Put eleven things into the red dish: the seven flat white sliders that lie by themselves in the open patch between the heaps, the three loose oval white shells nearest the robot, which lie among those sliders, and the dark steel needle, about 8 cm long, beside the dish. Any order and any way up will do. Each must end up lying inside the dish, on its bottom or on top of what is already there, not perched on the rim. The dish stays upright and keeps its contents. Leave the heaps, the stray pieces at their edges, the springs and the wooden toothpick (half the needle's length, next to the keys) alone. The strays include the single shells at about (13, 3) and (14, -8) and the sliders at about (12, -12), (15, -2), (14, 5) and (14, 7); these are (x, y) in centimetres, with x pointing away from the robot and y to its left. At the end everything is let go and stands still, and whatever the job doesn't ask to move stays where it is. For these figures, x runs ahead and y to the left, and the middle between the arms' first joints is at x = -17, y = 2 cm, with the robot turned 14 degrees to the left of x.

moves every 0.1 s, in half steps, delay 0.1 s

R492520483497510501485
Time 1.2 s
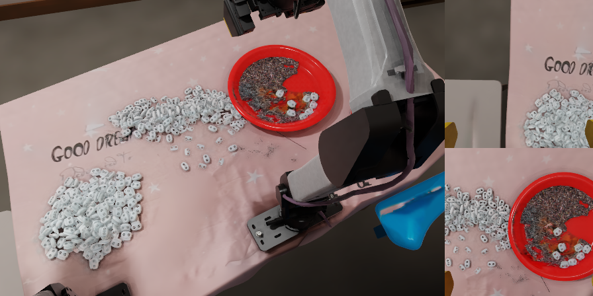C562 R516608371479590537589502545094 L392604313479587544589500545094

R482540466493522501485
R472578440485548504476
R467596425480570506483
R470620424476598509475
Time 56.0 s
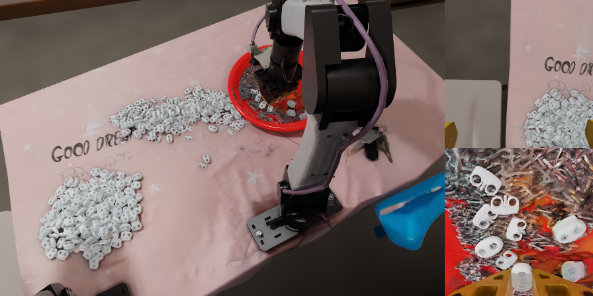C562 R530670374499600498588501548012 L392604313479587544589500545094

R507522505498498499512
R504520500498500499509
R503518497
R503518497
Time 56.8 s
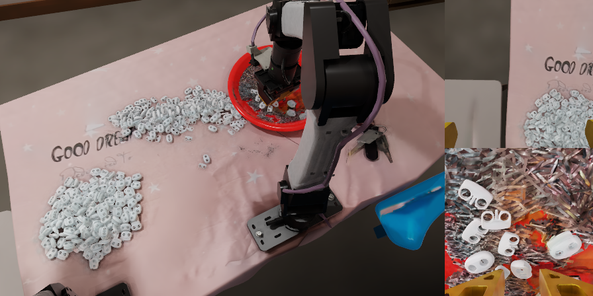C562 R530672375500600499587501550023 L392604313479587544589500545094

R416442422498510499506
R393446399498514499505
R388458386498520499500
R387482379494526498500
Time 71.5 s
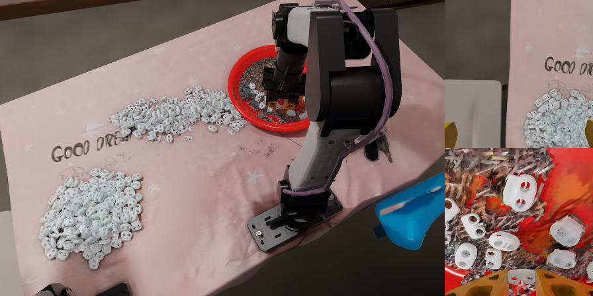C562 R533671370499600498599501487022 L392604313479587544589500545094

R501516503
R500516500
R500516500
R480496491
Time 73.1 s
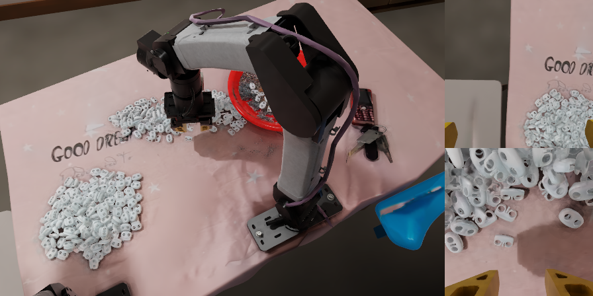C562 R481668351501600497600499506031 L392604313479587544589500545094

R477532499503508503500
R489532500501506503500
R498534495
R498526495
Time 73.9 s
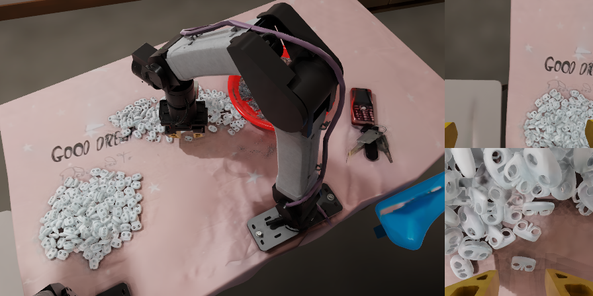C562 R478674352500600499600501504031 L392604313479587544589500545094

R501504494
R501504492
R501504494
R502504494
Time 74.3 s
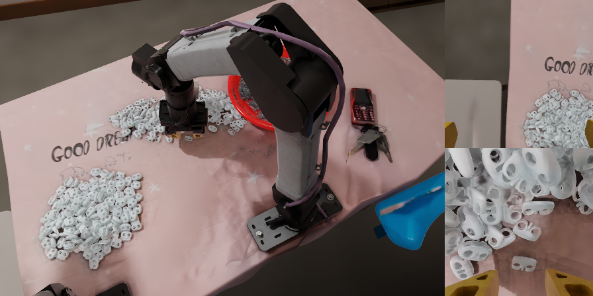C562 R478674351499600498600501502031 L392604313479587544589500545094

hold
hold
hold
hold
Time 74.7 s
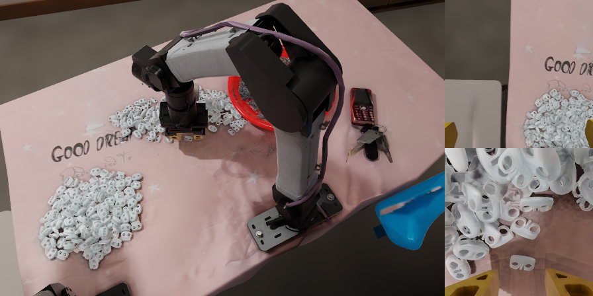C562 R478675351500600498600500502031 L392604313479587544589500545094

R500506500502502501500
R498514499502504501500
R498518499
R497518503
R498516504
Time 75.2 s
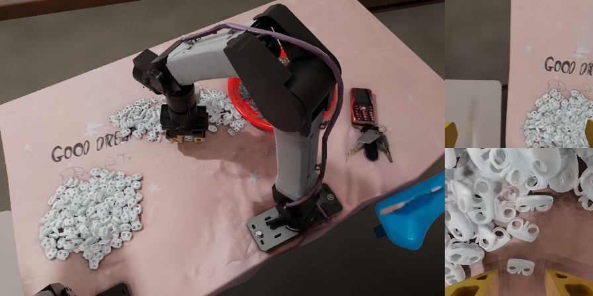C562 R479677350500600498600500501031 L392604313479587544589500545094

R501512503
R502510501502500501478
R503510499500500500478
R504510502501500498488
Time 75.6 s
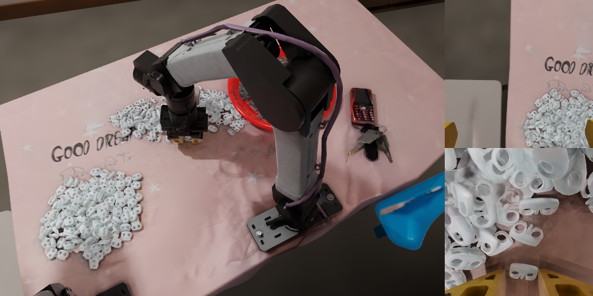C562 R478677350499600498600501500019 L392604313479587544589500545094

R504510500501500498493
R504510500501500498493
R504510500501500498493
R504496502
R504480502
R504464502
R504448502
R498450506
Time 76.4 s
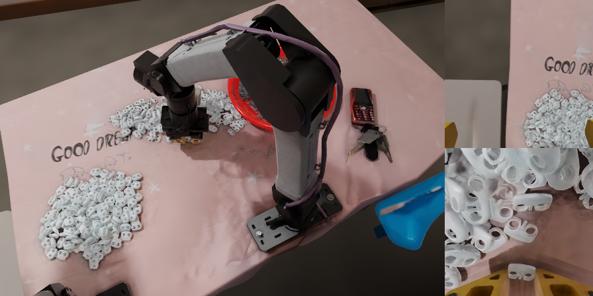C562 R479677350501600497600499500017 L392604313479587544589500545094

R497460507
R498470506
R498476506
R495476507
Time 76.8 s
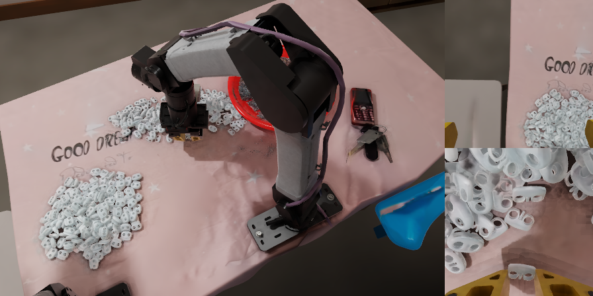C562 R479674350502600496600498500017 L392604313479587544589500545094

R494476508505500504490
R494478508505500504490
R497484507
R500494504
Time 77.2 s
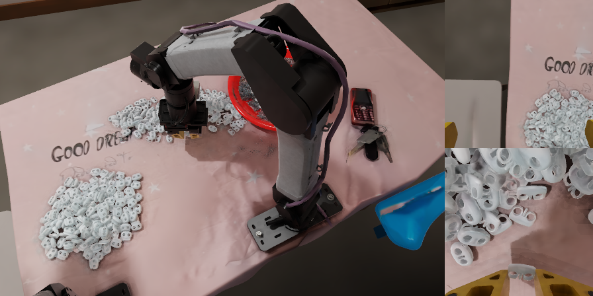C562 R478671350500600497600500500017 L392604313479587544589500545094

hold
hold
hold
R518490514
R534476528500496500490
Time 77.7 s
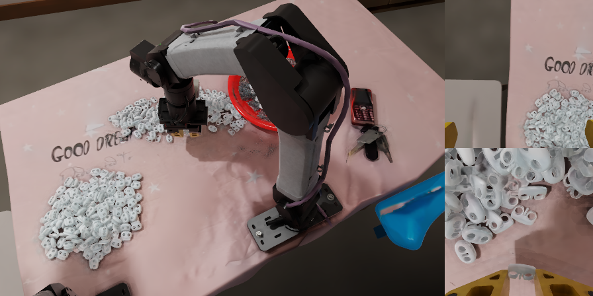C562 R478671350500600498600500500017 L392604313479587544589500545094

R566466555500494500490
R587462575502490501490
R608472588500484500490
R619482591498478499490
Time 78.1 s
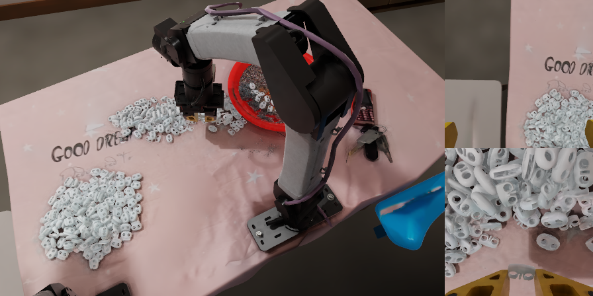C562 R489666360499600499600501498017 L392604313479587544589500545094

R621496594498474499490
R620508596498472499490
R605528585496470498490
R594542576494470498490
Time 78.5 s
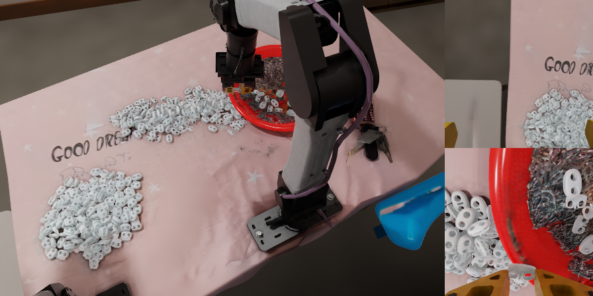C562 R510663377498600501600502500016 L392604313479587544589500545094

R568550558494470498490
R547552551497474501490
R524546535499478502490
R509540524501484503490
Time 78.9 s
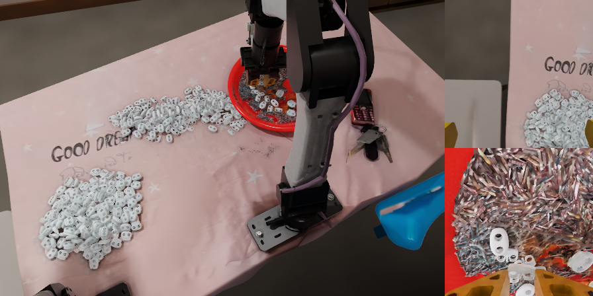C562 R522669385500600497600500509016 L392604313479587544589500545094

R500528515501490503514
R498522510501494503511
R498522504499496502509
R499522502
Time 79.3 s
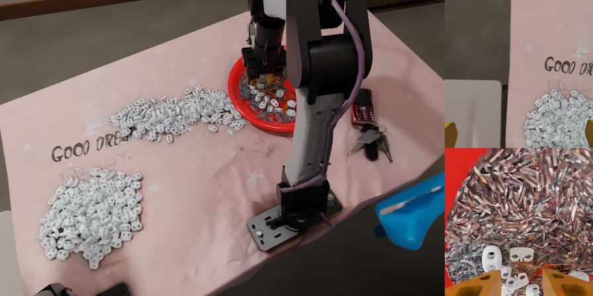C562 R523671388500600499599500514027 L392604313479587544589500545094

R500522500
R501522498
R510510478495496502488
R518492460495496502488
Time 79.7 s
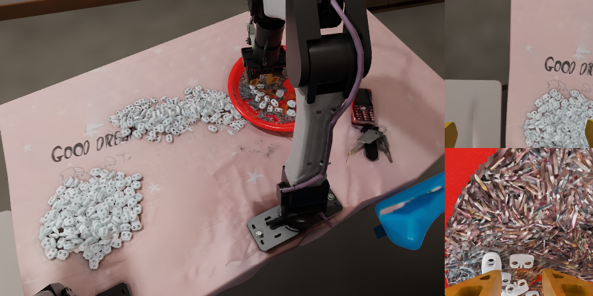C562 R523672388500600500599500515025 L392604313479587544589500545094

R534474427497494501485
R544454408501492503491
R558448388506490502489
R562454379504486502495
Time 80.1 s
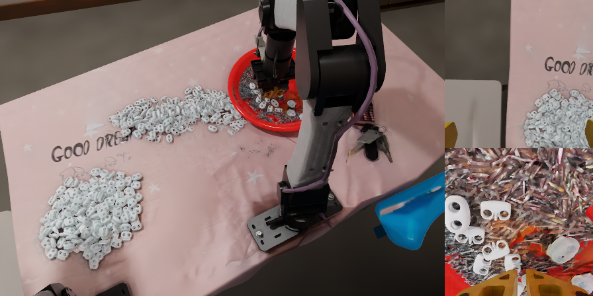C562 R529671377500600497599500516003 L392604313479587544589500545094

R564468369499484502500
R563478366497482501500
R555486378497480501500
R546490389497480501500
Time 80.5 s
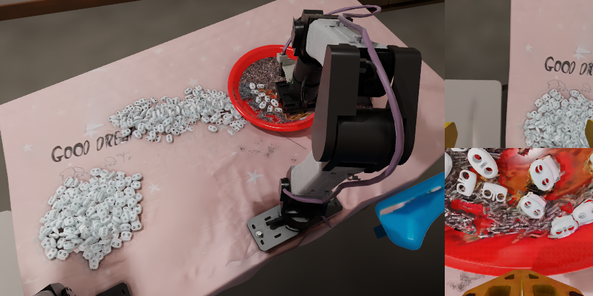C562 R541666357500600499598500519000 L392604313479587544589500545094

R533496414497480501500
R525502428497480503500
R510516452495482502500
R500528470497486503500
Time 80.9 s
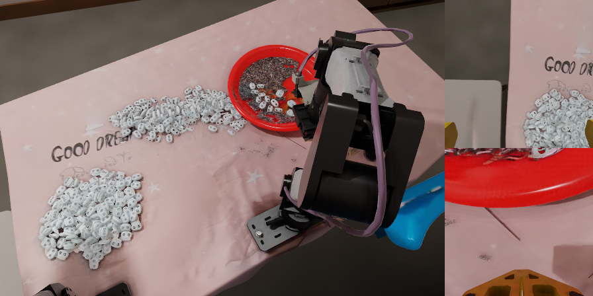C562 R548665344500600500597500524000 L392604313479587544589500545094

R494530484497490503500
R493528495
R497516503
R496508505
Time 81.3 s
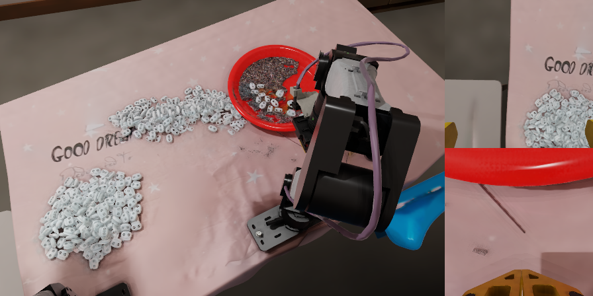C562 R548670340499600496596502528000 L392604313479587544589500545094

R497502503
R495502502
R496500498
R494500498
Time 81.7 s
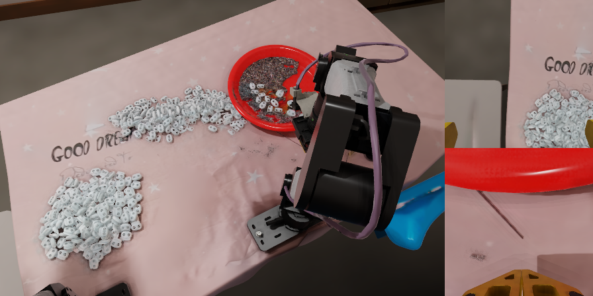C562 R548671341500600498596501529000 L392604313479587544589500545094

R494500498
R494500498
R496500500
hold
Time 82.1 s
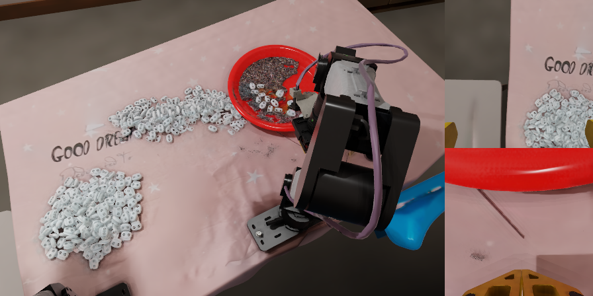C562 R548671341500600497596501529000 L392604313479587544589500545094

hold
hold
hold
hold
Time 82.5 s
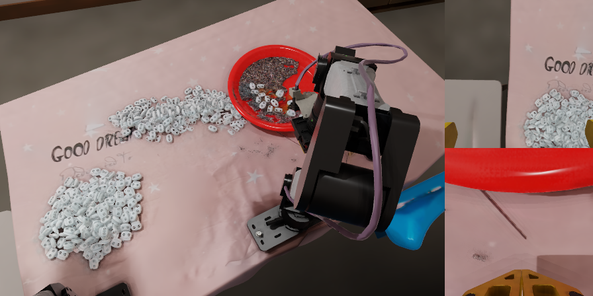C562 R548671341499600498596502529000 L392604313479587544589500545094

hold
R498490504509482504514
R497480507516464509513
R493472521527434518513
R488470528533412525500
R484478532536404527500
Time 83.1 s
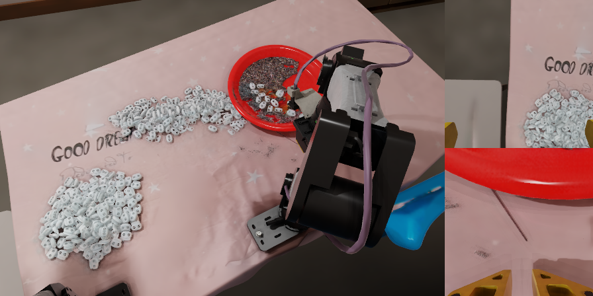C562 R547669342494600506589503545014 L392604313479587544589500545094

R482484536539404526500
R485502529530428517500
R490516522522452510500
R494522515515474505500
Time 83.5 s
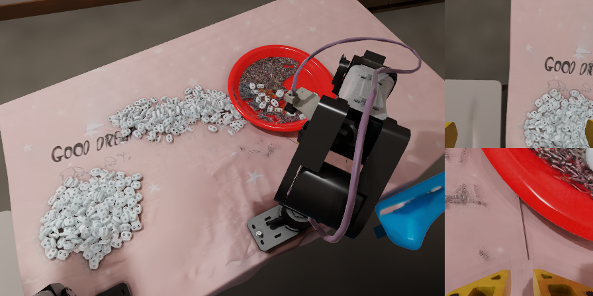C562 R546668345478597514566504575015 L392604313479587544589500545094

R497528507507486503500
R499518506506494502500
R503510508
R501502507
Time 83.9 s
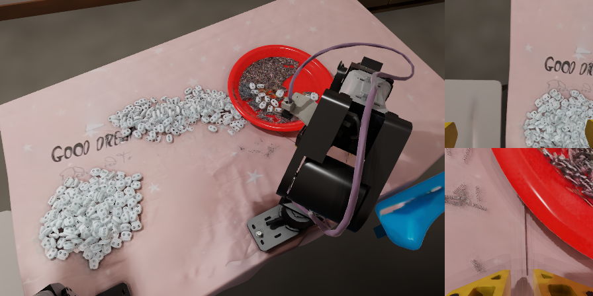C562 R545672346476596516559502580015 L392604313479587544589500545094

R502502505
hold
hold
hold
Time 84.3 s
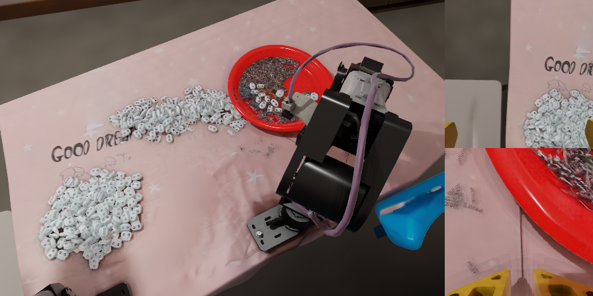C562 R545672347476596517559501581015 L392604313479587544589500545094

hold
hold
hold
hold
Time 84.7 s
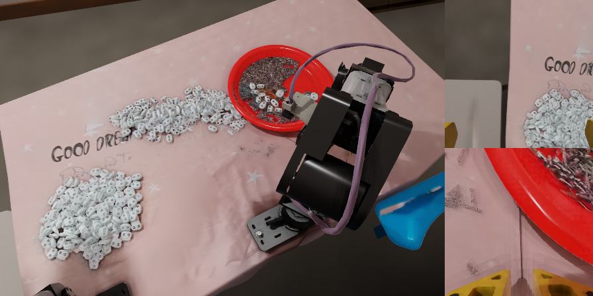C562 R545672347475595517559501581015 L392604313479587544589500545094

hold
R499510502
R498522504
R498526504
R501522507
R502516510
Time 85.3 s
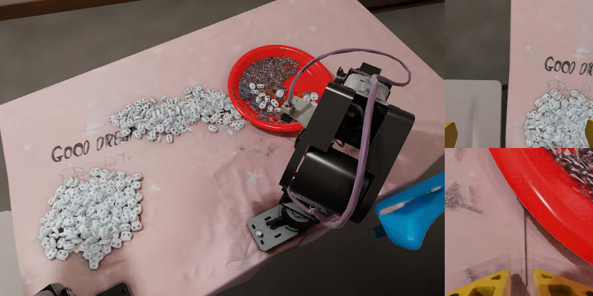C562 R545675346474595516559503581015 L392604313479587544589500545094

R502512510
R500510504
R501508503
R499510502
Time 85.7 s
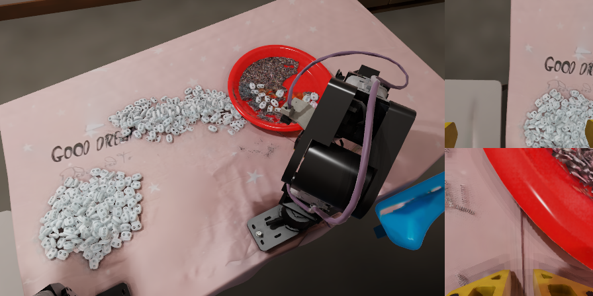C562 R545677346474595517559502581015 L392604313479587544589500545094

R500510500
R498510499
R498510499
R498510499500500500485
R498510499500500500485
R496510494
R493510491
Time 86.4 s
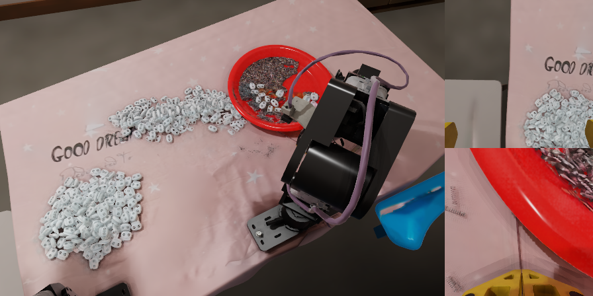C562 R546677348475595519559499581000 L392604313479587544589500545094

R495510491
R495510491
R495510491
R495510491
R495500491495494502500
R494490493495488502500
R494486493496470500500
R495482491496456500500
R496480494497446501500
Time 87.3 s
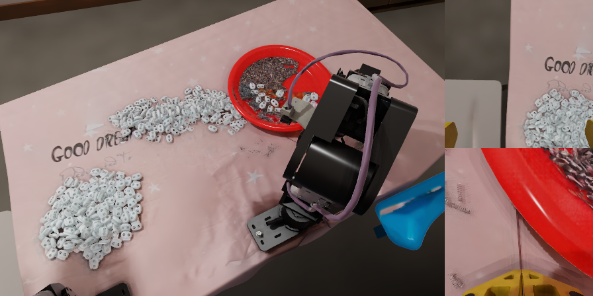C562 R545677347474595516554501584000 L392604313479587544589500545094

R499478497500442500500
R498480499500456500500
R498484499501472498500
R499486497499484497500
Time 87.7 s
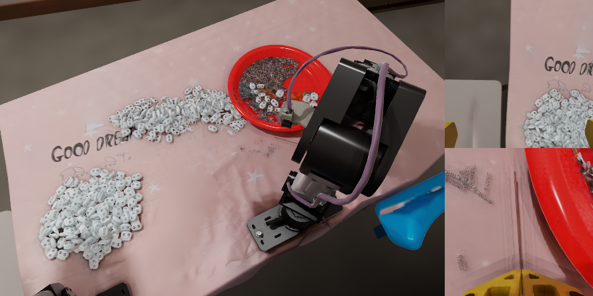C562 R545676347470595509533501594000 L392604313479587544589500545094

R499488497498490499500
R500488500498494499500
R502488501
R502490501
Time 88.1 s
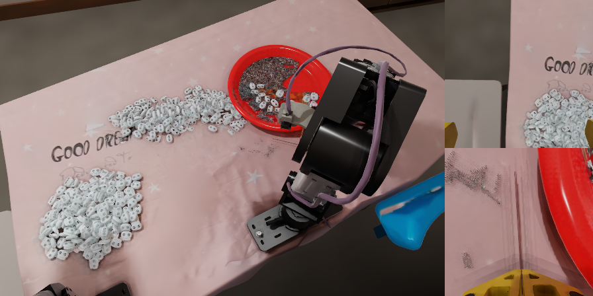C562 R545675347470595508529501596000 L392604313479587544589500545094

R503494499
hold
hold
hold
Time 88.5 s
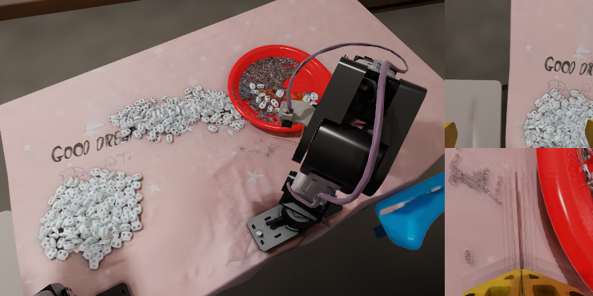C562 R545674347469595507528502596000 L392604313479587544589500545094

hold
hold
hold
R500482504
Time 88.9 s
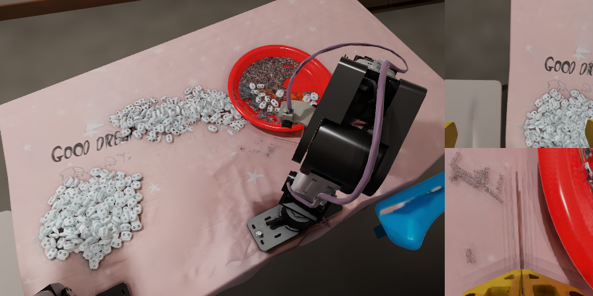C562 R545674347470595507528502596000 L392604313479587544589500545094

R500462509
R500442526
R497432538
R495446566
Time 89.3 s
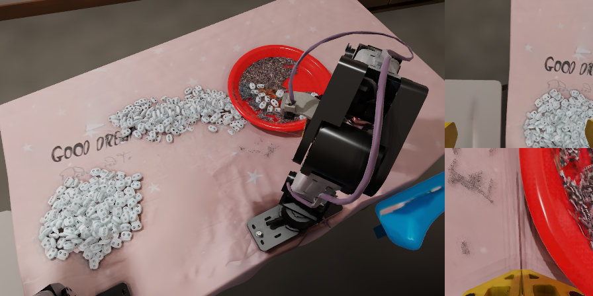C562 R546668351471595508526500597000 L392604313479587544589500545094

R494466585495506502500
R493506595492508503500
R495532601495510502500
R502552581499510502500
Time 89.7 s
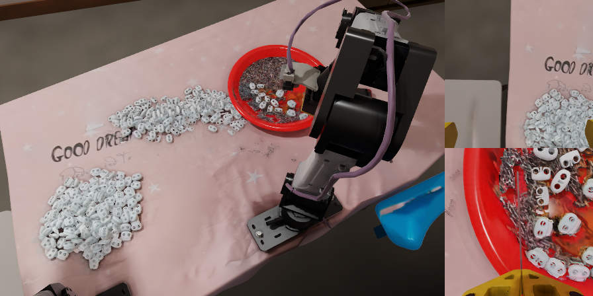C562 R545663364470595505524502597000 L392604313479587544589500545094

R506558566504510500500
R505544544507508499500
R503532532507506499500
R501518518507504499516
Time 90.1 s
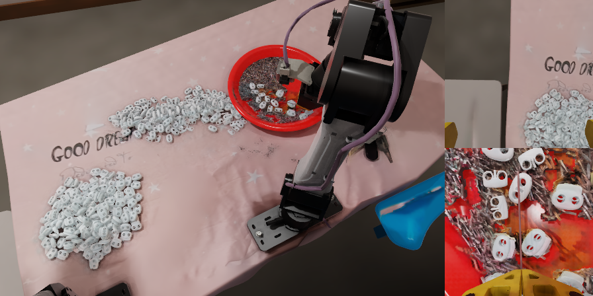C562 R545671373470595504526504596000 L392604313479587544589500545094

R500514509504504500516
R498510504502504501513
R498510499
R496510498
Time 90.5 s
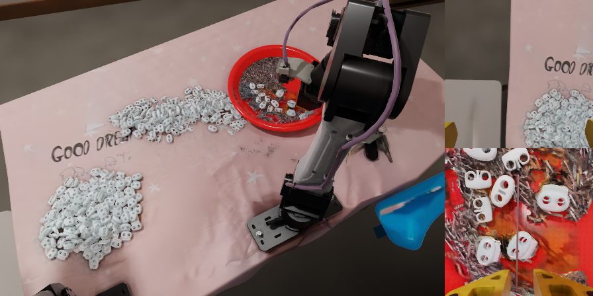C562 R546672375471595507526501596015 L392604313479587544589500545094

R496510498
R494484498
R492456499
R475410507500502500514
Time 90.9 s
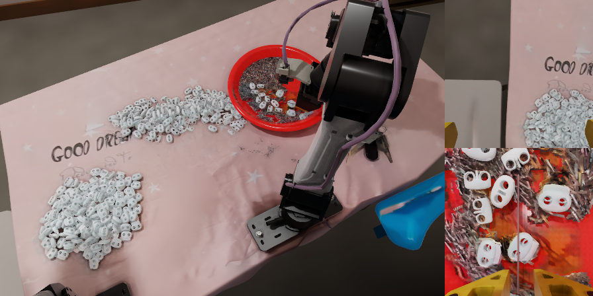C562 R545672374471595506527502596015 L392604313479587544589500545094

R461370514503500499514
R443362515504502500526
R437378505499504502519
R442414492492506503528
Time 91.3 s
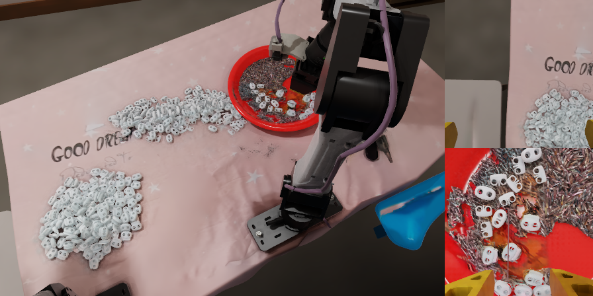C562 R539656379472595510525498597042 L392604313479587544589500545094

R451438492490506502518
R472460490493506501510
R489474491496506500500
R501482494
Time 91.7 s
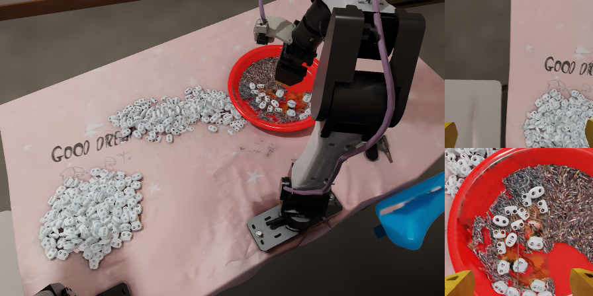C562 R532648379471595507526501597064 L392604313479587544589500545094

R503484497
R502484501
R503484503
R503484503
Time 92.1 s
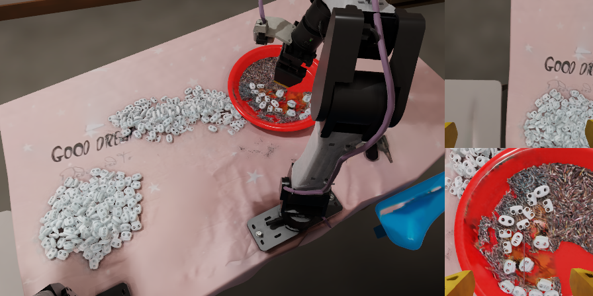C562 R531647378471595505528503596064 L392604313479587544589500545094

R502488501
R502492501
R501494498
hold
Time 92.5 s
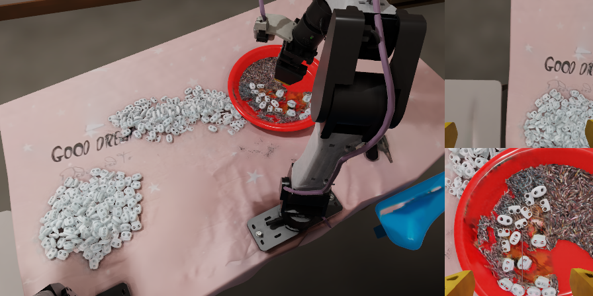C562 R531646378471595506528502596064 L392604313479587544589500545094

hold
hold
hold
hold
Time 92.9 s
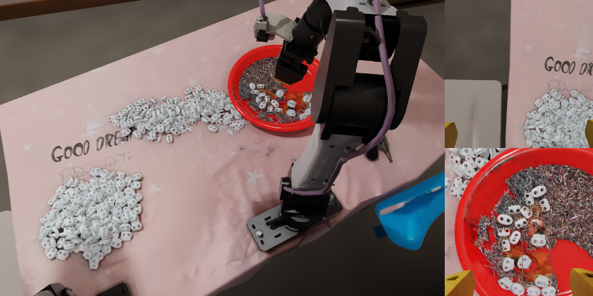C562 R531646378471595507528502596064 L392604313479587544589500545094

hold
hold
hold
hold
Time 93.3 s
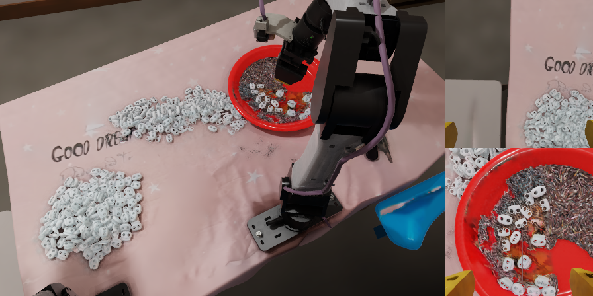C562 R531646378471595507528502596064 L392604313479587544589500545094

hold
hold
hold
hold
